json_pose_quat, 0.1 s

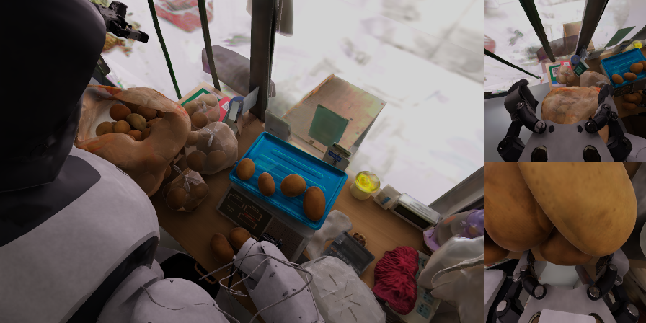R 206 -262 13, 0 0 -100, 7 -100 0, 119. L 460 350 489, 79 -21 -57, -26 -97 1, 120. Camera 60 -326 958, 42 33 -85, 61 -79 0
{"right": {"position": [0.206, -0.262, 0.013], "rotation": [0.000, -0.999, -0.037, -0.001], "gripper": 0.119}, "left": {"position": [0.460, 0.350, 0.489], "rotation": [0.063, 0.879, -0.113, 0.458], "gripper": 0.120}}

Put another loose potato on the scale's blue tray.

{"right": {"position": [0.205, -0.262, 0.010], "rotation": [0.000, -0.999, -0.040, -0.001], "gripper": 0.078}}
